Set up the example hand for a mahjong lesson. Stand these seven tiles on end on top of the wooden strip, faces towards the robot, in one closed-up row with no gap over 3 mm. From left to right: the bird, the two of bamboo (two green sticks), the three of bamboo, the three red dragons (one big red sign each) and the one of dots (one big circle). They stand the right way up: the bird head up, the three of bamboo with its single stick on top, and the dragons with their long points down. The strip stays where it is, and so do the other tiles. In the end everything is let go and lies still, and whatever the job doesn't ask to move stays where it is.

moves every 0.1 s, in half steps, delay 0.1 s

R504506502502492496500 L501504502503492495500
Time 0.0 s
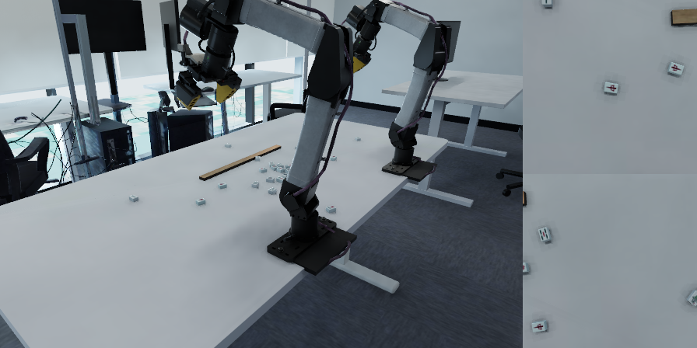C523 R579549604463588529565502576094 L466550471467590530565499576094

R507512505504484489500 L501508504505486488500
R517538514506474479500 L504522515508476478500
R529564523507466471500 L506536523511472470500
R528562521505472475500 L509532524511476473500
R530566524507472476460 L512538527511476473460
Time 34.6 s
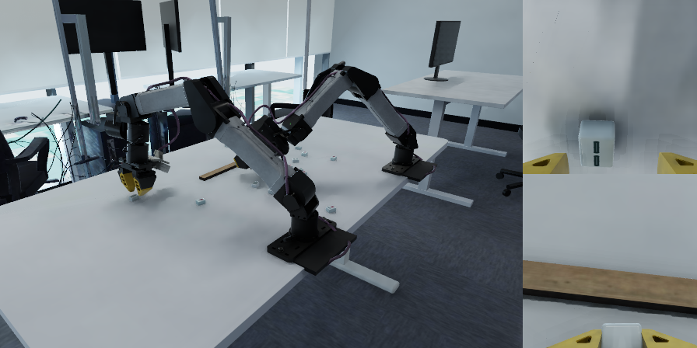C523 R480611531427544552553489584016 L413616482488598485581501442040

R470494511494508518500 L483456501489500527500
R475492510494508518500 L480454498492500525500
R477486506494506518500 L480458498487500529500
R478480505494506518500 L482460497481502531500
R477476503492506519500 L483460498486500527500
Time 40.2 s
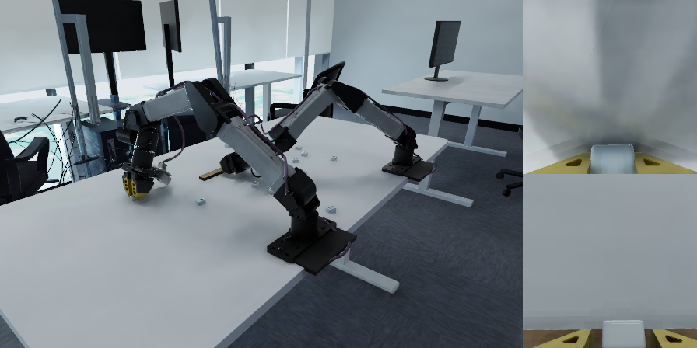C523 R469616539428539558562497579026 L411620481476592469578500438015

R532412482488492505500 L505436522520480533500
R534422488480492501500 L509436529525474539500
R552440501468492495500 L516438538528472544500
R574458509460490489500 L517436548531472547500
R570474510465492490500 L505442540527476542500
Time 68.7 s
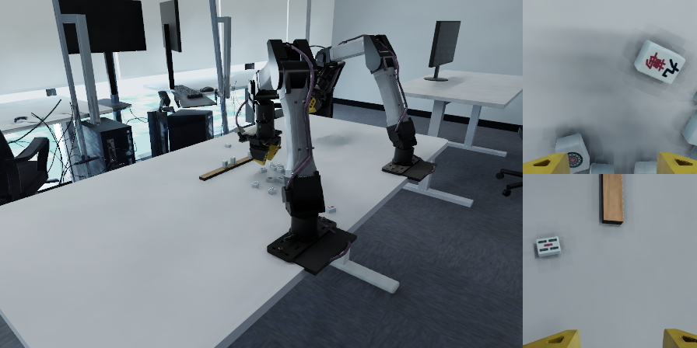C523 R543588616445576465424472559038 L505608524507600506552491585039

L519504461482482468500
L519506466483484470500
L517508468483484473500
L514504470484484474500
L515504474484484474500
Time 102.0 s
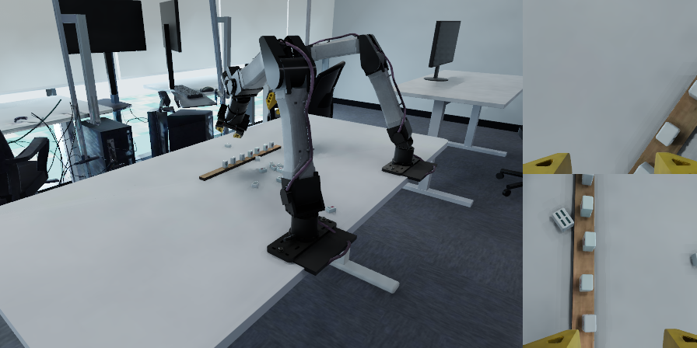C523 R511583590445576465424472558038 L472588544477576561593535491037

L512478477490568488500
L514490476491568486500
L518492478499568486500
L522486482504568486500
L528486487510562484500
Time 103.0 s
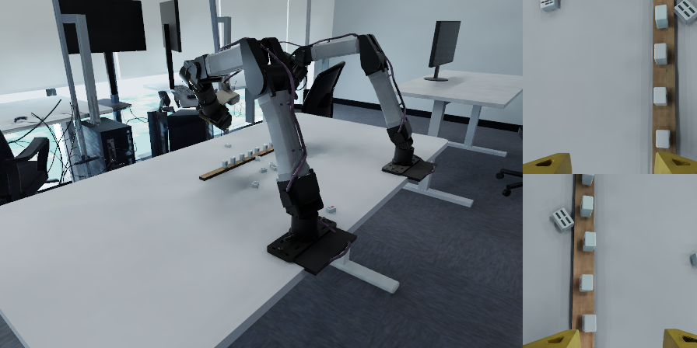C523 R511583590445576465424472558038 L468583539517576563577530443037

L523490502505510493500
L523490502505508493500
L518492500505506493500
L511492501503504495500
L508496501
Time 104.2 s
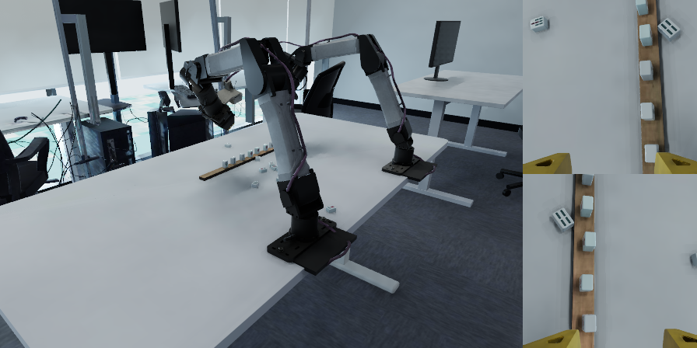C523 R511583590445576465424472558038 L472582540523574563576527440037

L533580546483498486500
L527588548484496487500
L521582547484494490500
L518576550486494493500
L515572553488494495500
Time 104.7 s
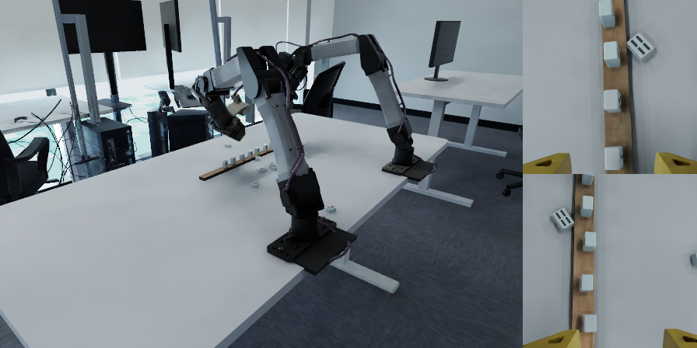C523 R511583590445576465424472558038 L480596547533577555576513436037

L505554537492494499500
L503550532492492499500
L500544528492492499500
L499546530492492499500
L502548527489492499500
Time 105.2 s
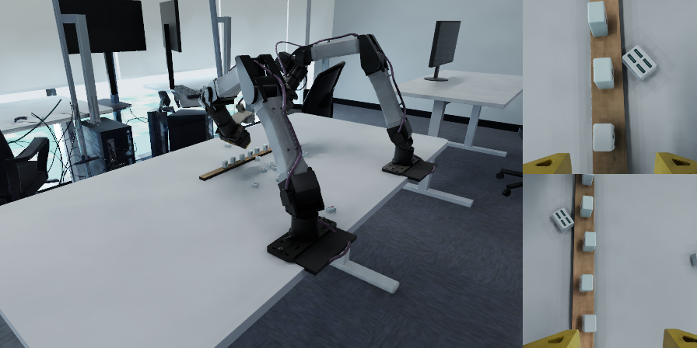C523 R511583590445576465424472558038 L485605554536578551576506436037

L500538518490494500500
L495534512491494502500
L491532508493494501500
L490536503491494502500
L491538505491494502500
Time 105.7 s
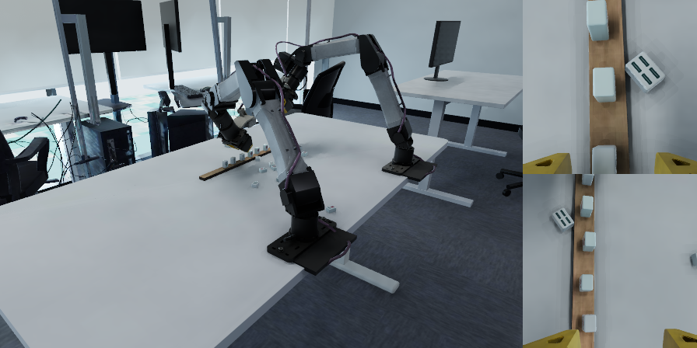C523 R511583590445576465424472558038 L486609556537579549577503436037

L491538505491494502500
L491536505493496501500
L491532505494496502500
L491526505494496502500
L493522504495496504500
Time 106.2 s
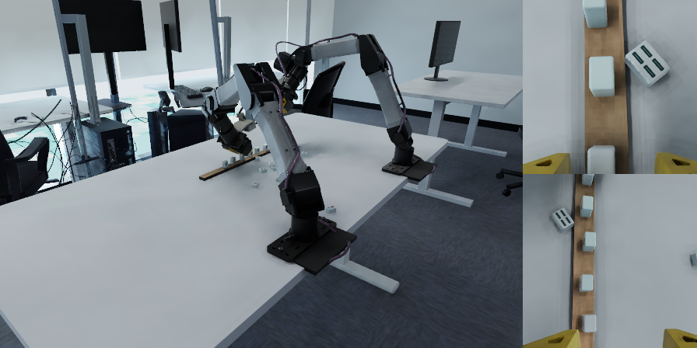C523 R511583590445576465424472558038 L486613556538580547577501436037

L493520504495496504500
L493520504495496504500
L493518504495496504500
L493520504495496504500
L493516504
L495512504
L495504504
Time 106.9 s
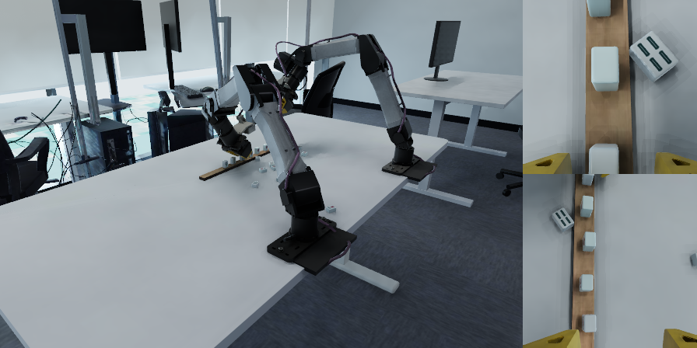C523 R511583590445576465424472558038 L485615556537581546578500437037

L497498503
hold
hold
hold
hold
L502500499499500498470
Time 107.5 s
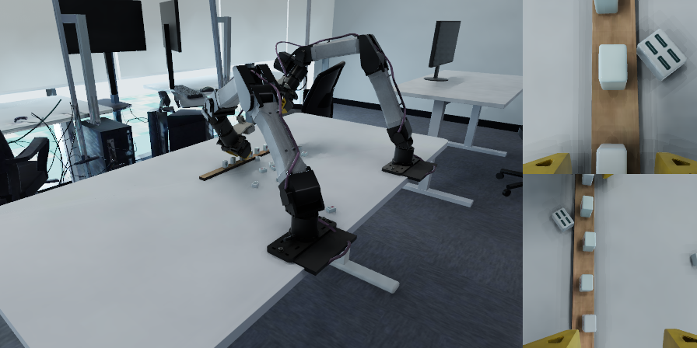C523 R511583590445576465424472558038 L485615556536581546578501438037

L502500499499500498470
L502500499500500500485
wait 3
L502484499503500500504
L502468499504500502500
L510470510
L518472519503498500500
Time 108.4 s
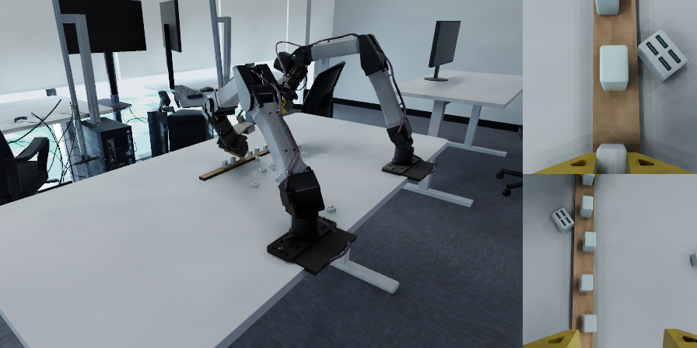C523 R511583590445576465424472558038 L485615556536581546578501438011

L522472526
L516472526
L509484521
L503496513
L500500510
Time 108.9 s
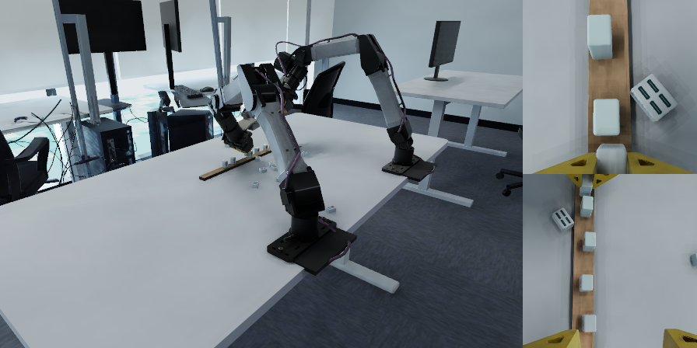C523 R511583590445576465424472558038 L489612560536581547578501438011

L500506510
L499510511500500500500
L498514510
L496516508
L498510504
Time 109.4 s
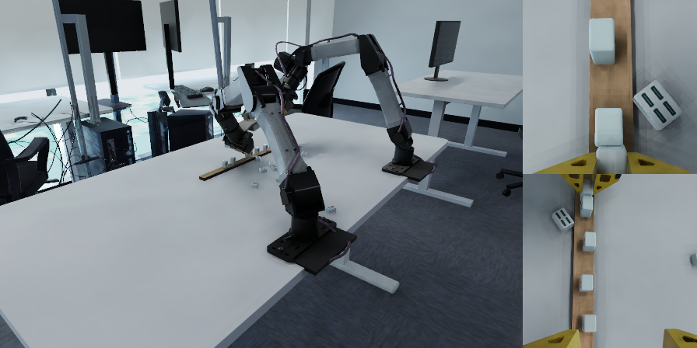C523 R511583590445576465424472558038 L489614561536581546578501438011

L498504504
L498502504
L498502504
hold
hold
hold
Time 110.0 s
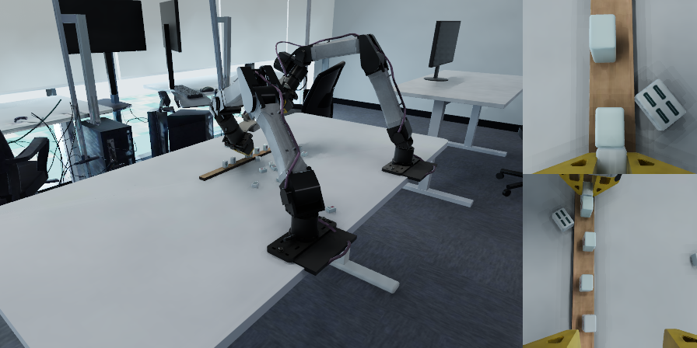C523 R511583590445576465424472558038 L489615561536581547578501438011

hold
hold
hold
hold
hold
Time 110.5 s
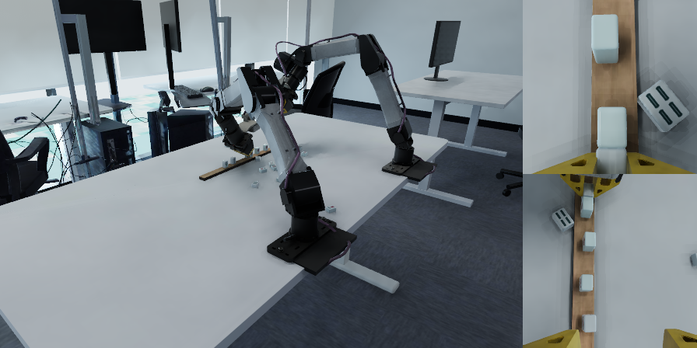C523 R511583590445576465424472558038 L489615562536581547578501438011

hold
L500498500497500500517
L500498500497500500517
L499498498497500500512
L501498494
L501500494
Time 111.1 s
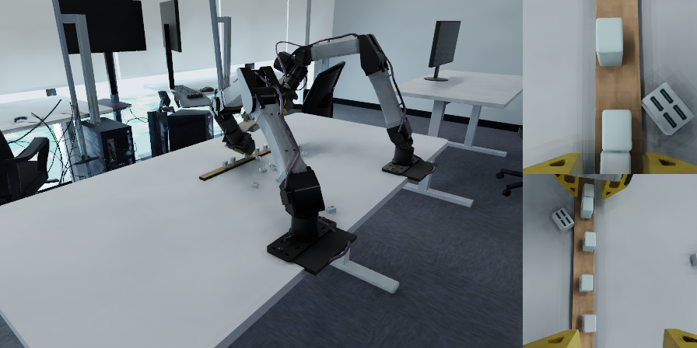C523 R511583590445576465424472558038 L489615562536581547578501438027

hold
R491520489495500494500 L499488498501500502500
R479538478491502489500 L496478498504500502500
R469560469489502486500 L493470495505498503500
R460584458486500480500 L488460492507498502500
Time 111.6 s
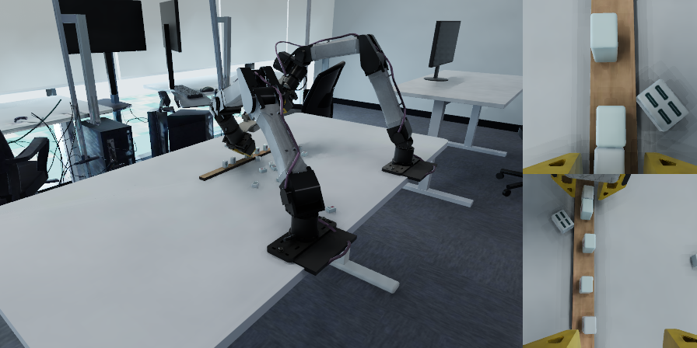C523 R510584588446576464424473559038 L489615561536581546578500438027

R456598456486500480500 L487452487508496504500
R456600459489502480500 L483450480508498504510
R455594464490504482500 L476448473508500504510
R454590466492504484500 L469448471509500505506
R453590469493504482500 L457458455507502505500
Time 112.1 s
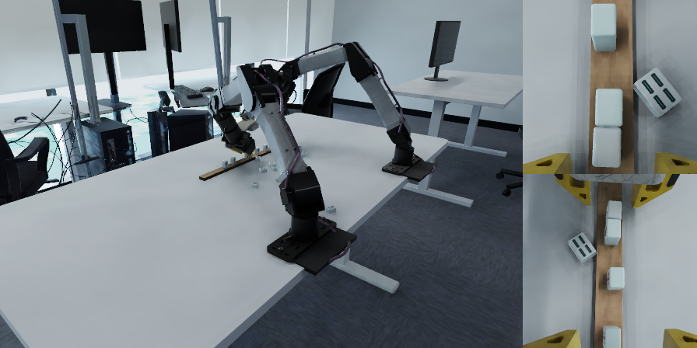C523 R503599578455578456420487558038 L486613559535581546580500439037

R460588471492506481500 L456464443507502505500
R472576479494506484500 L462468448508504504500
R484564490497506484500 L469472453508506504500
R493554498500506487500 L476474465510508502500
R495550504501504489500 L485476469510508502500
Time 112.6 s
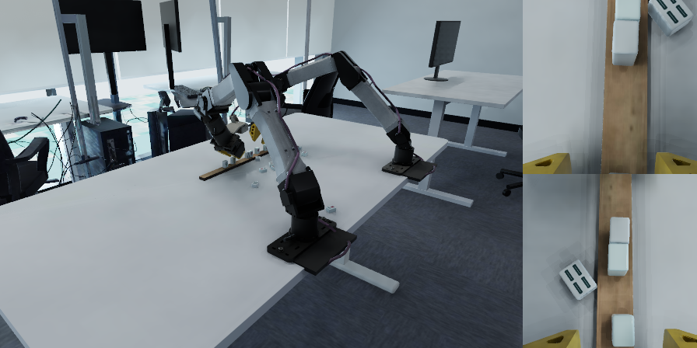C523 R497609573460579453420494559038 L478614550533583546580501441037

R500548503500504490500 L492474478511508501500
R498548501500502490500 L500478487510506500500
R500548503500502490500 L505476496510506500500
R498546501500502490500 L507480499509506498500
R501544502500502490500 L507486499509506498500
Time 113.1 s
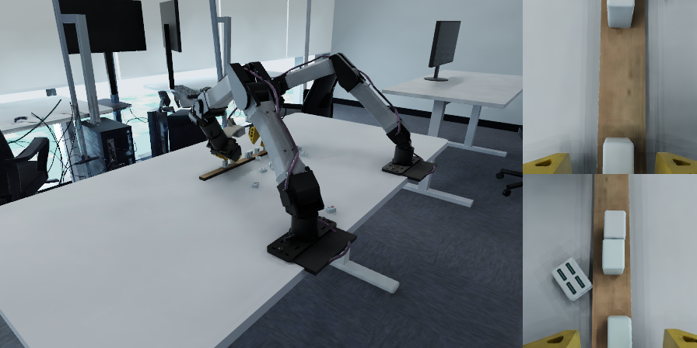C523 R497611573461579453420496560038 L476615547534583545580500440037

R501540502501502492500 L506492501506506498500
R501536502501502492500 L506496501505504496500
R501534502501502492500 L506498501505504496500
R501536502501502492500 L506498501505504496500
R501534502501502492500 L506498501505504496500
R503536500501502492500 L506498501505504496500
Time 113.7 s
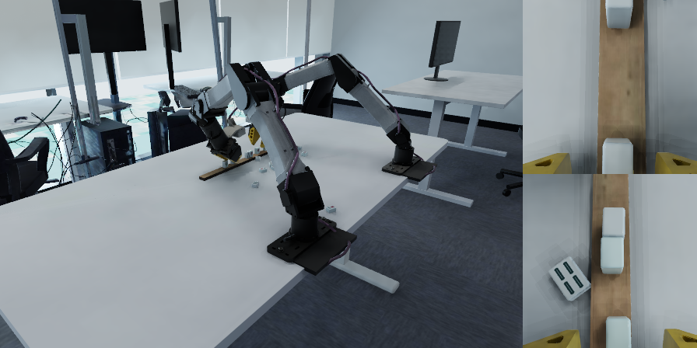C523 R497612573462580453420497560038 L476615547534583545579501439037

R503532500501502492500 L506498501505504496500
R502520499501502494500 L506498501505504496500
R499508498
R499498498
L500504497
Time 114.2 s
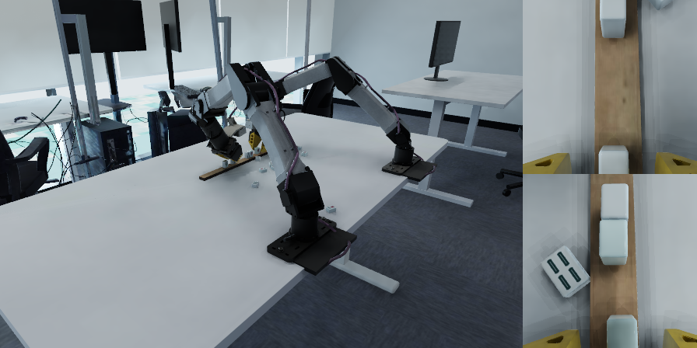C523 R498617573465581453420500561038 L477615548536581546578501438037

R498496501 L499504496
R498496501 L499504496
R498496501 L499504498
hold
hold
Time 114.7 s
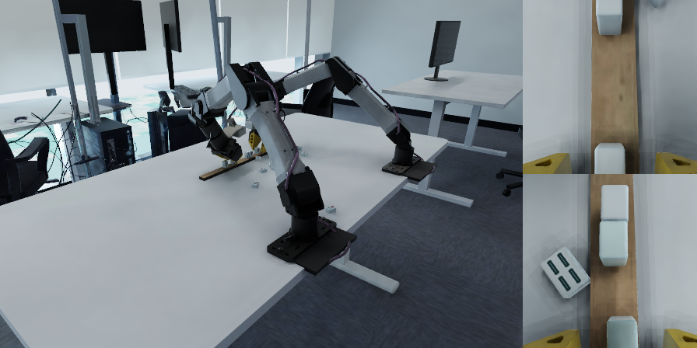C523 R498617573465581454421500561038 L477615547536581546578500438037

hold
R500498500501500502469
R500498500501500502469
R500498500500500500486
hold
hold
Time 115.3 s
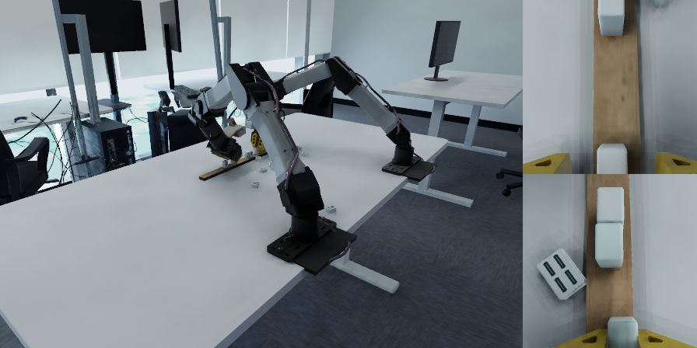C523 R497617573464581454421499561011 L477615547536581546578501438037

hold
R503482500501500502504
R502466499502500506500
R494468487
R489470478501502504500
R486474470
R488478473
R489482483
R488486492
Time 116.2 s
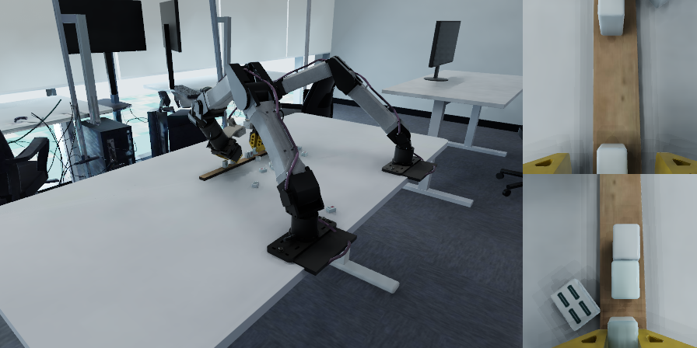C523 R496616568464581453420500560011 L477615547536581546578500438037

R489488496
R490492498501500502500
R492498496
R493502498
R497512497
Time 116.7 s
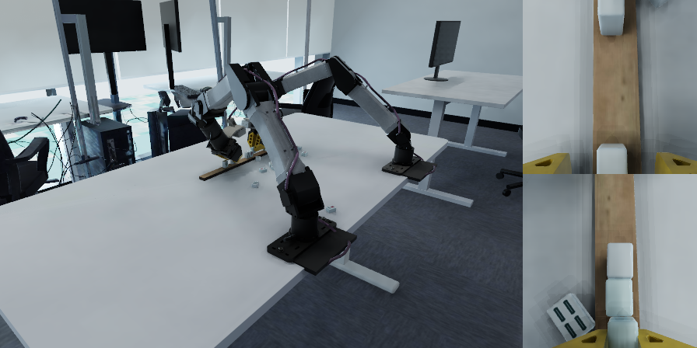C523 R494614568463581454421498561011 L477615547536581546578500438037

R500514497
R500514497
R500514497
R500514497
R500514497
R502514499
R502514499
R502514499
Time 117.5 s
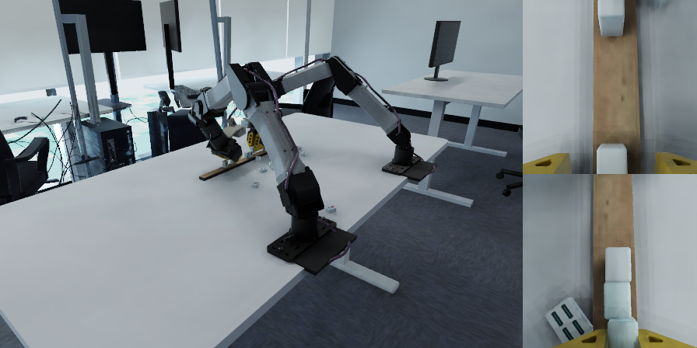C523 R493615568463581454421498561011 L477615547536581546578500438037

R504510499
R503506500
R502500499
hold
hold
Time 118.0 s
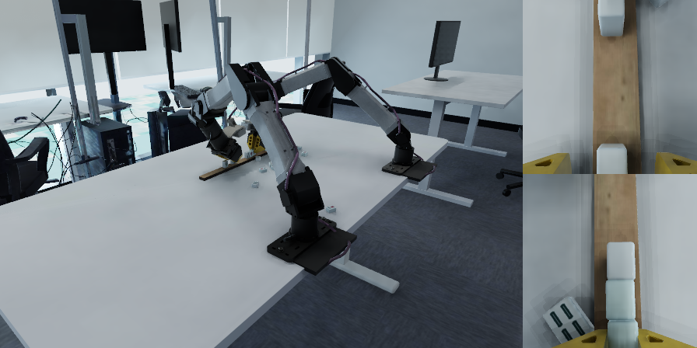C523 R494616568464581454421499561011 L477615547536581546578500438037

R500498500499500498517 L500500500500500500470
R500498500499500498517 L500500500500500500470
R500498500500500500511 L500500500500500500485
hold
R500496500
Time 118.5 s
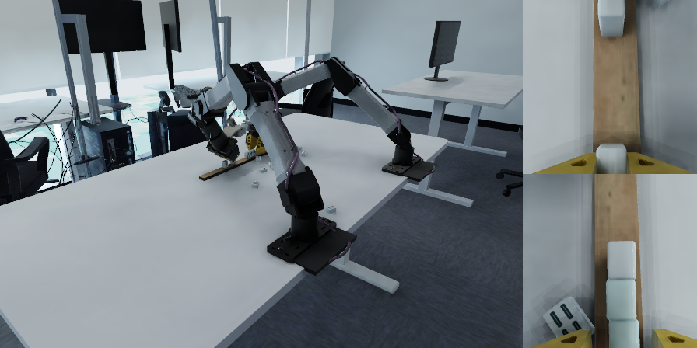C523 R494617567464581454421499561027 L477615547536581546578500438011

hold
R500496500 L500500500500500500504
hold
R501486502
R500476503501500504500
R503462510502502506500 L500484500503500503500
R507448518502504509500 L500466500505500503500
R517444530504502507510 L510464512505500503500
R528442537504500507510 L523462525505500503500
R541452559504500507506 L531462537505498503500
R552464569502500506500 L537462548505498503500
R546472556502498506500 L527464542507496505500
R538480543501496507500 L516470538505494503500
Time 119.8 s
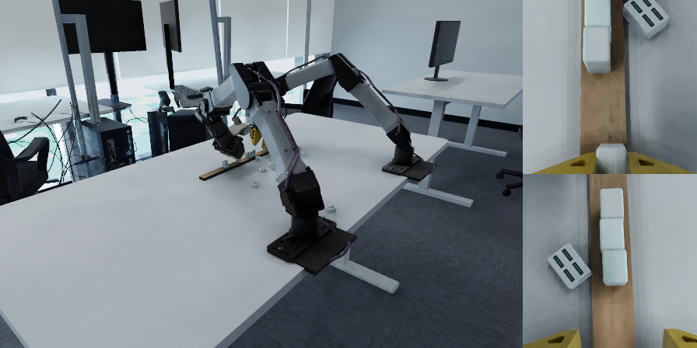C523 R500613576463582456422498563037 L483614551537581545578500437011

R533482530502494509500 L510480534504494502500
R528480524500492510500 L505482532503494503500
R515482511499492508500 L503490529
R505482509499494508500 L506500523501498502500
R503488503498496507500 L507502518
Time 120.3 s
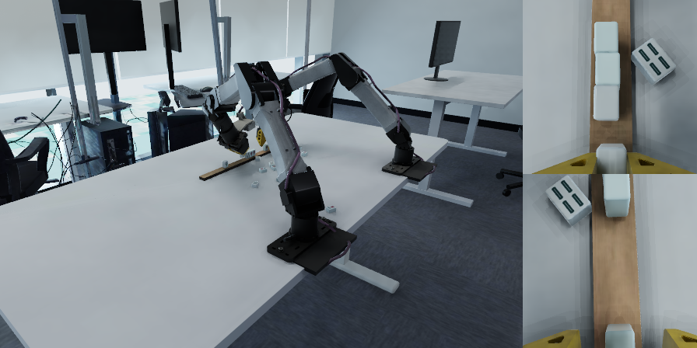C523 R505616581464582456421499562037 L485612556536581547579501438011

R503490500497496505500 L501498514
R502496499495496504500 L499496514
R503502500496496501500 L500498516503500503500
R503504500 L500500516
L500502513
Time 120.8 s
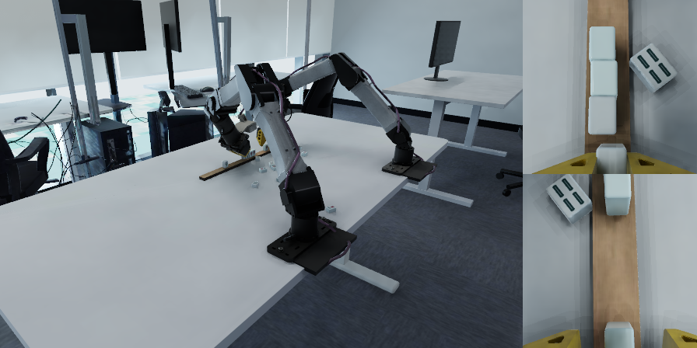C523 R505616582464582456421498561037 L486614557536581546579500438011

L499502511
L498498510
L498496510
L498496507
L498496507
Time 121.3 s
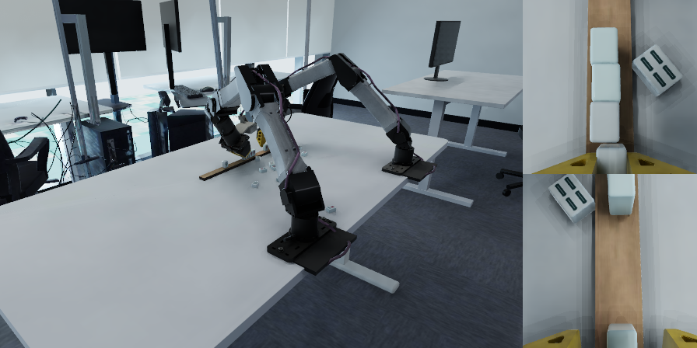C523 R505616581465582455420499560037 L487615557536581546578500438011

L498498507
L498496507
L498496507
L499496506
L499498506
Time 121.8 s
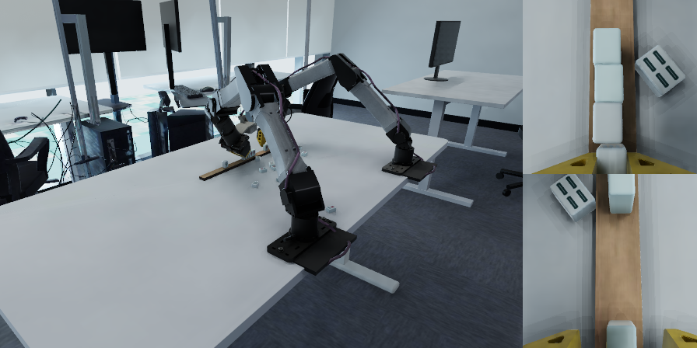C523 R505616582464581454420499560037 L486615558536581546579501438011

L500496503
L500498503
hold
hold
R500500500500502500470 L500498500499500498517
R500500500500502500470 L500498500499500498517
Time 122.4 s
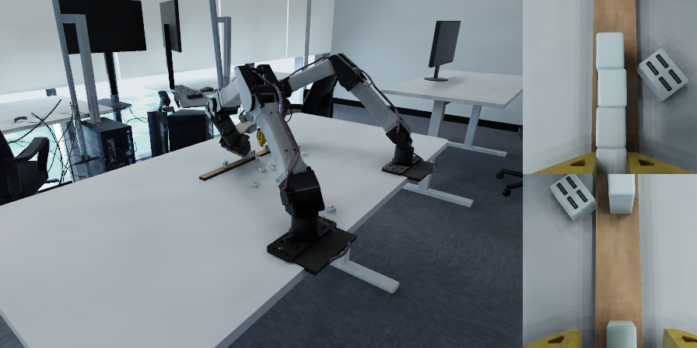C523 R505616582464581454420499560022 L486615558535581547579501438016

R500500500500502500486 L500498500499500498511
L503504495
L504506492
L502504493
R500484500501500504504 L502494493499500498500
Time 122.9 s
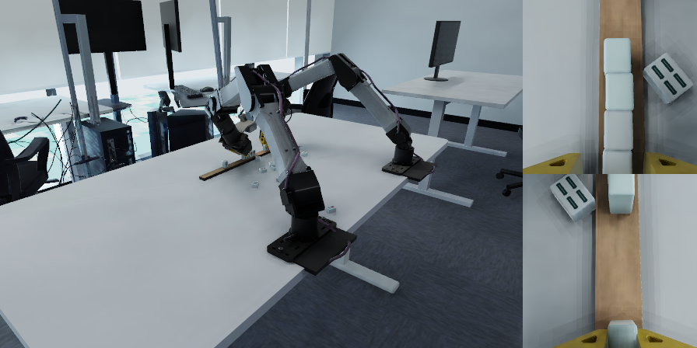C523 R505616582464581454420499560011 L486614559535581547579502438027

R500468500502500506500 L501482494503500500500
R491464486502500506500 L492468491
R480462472502500506500 L486456486507496502500
R470462460502502506500 L473452468505500503511
R459462451504502507500 L461448452507502505511
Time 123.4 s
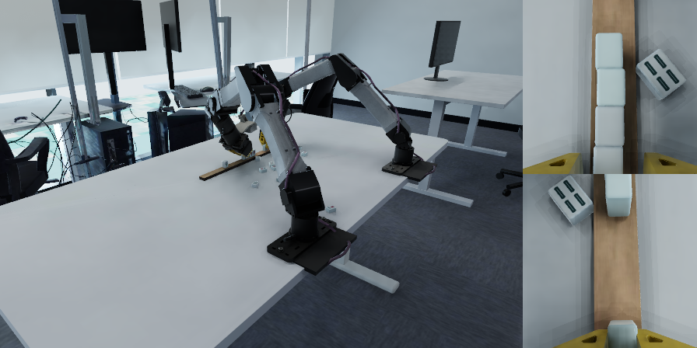C523 R504616580464581453421500561011 L486615557536582545579499439032

R456466453504502507500 L445448436509502505506
R461470465505502506500 L442454426509502505500
R463472481505504506500 L449460428509504505500
R472476494507504505500 L472462453511506504500
R477486498505502503500 L479466463511508504500
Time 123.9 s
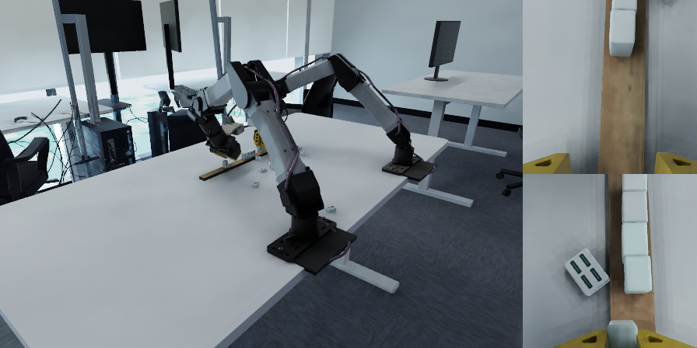C523 R499614572463580452421500561011 L474613544533583546581500442037

R483496496505500503500 L483470467511508504500
R485502494 L485472466513510503500
R486506493 L483470467513508503500
R489506493 L488464479513506503500
R489510496504498499500 L497468490510506502500
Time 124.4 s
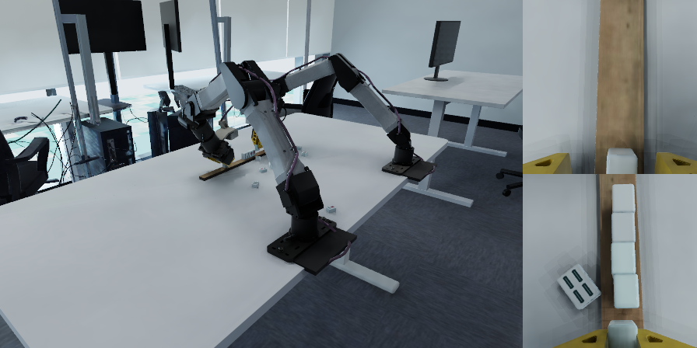C523 R498613571462580453421499562011 L469616538533582546580501440037

R490510498 L506472501508506501500
R490512498 L508478501507506499500
R492510496 L507482502507506499500
R492510496 L507488502506506498500
R492512496504498499500 L507494502506504498500
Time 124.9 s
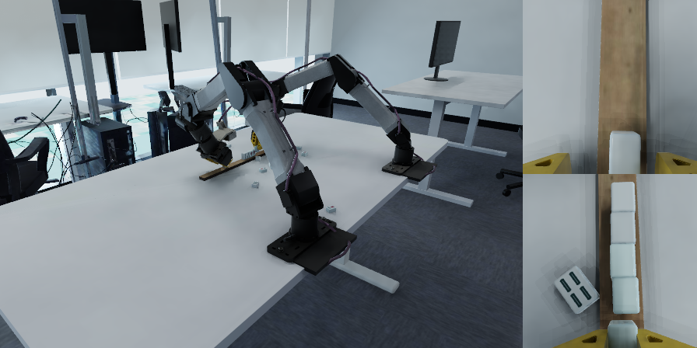C523 R497614571463580452421500561011 L469616538533582546580501440037

R492512496 L507496502506504498500
R492510499 L507496502506504498500
R492504499 L506496501505504496500
R492500499 L507496499503504497500
R492500499 L507496499503504497500
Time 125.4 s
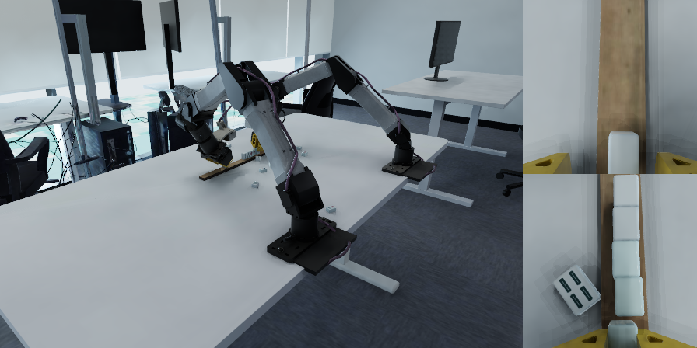C523 R497616570464580452421501561011 L469615538534582546580501440037

R492500499 L506496501
R492500499 L504498499
R494502499
hold
hold
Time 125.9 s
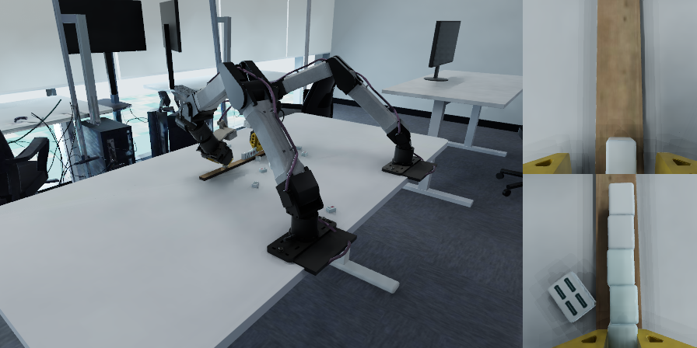C523 R496616570464581453421499561011 L470615538535581547579501438037

hold
hold
hold
hold
hold
R500500500500500500517 L498496501500500500470
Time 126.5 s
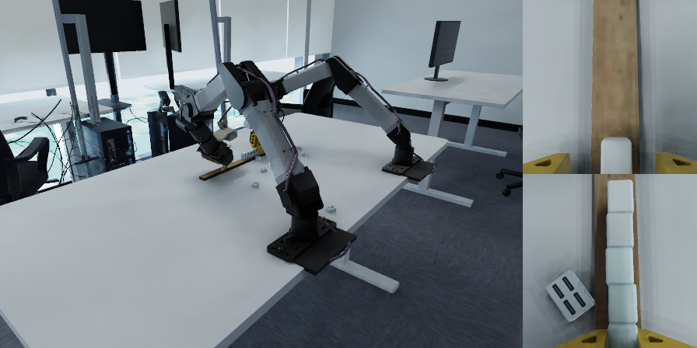C523 R496616570464581454421499561011 L470615538536581546579501438037

R500500500499500498517 L498498501500500500470
R500500500499500498511 L498496501500500500485
L498496501
R504498499
R504498499 L498498501
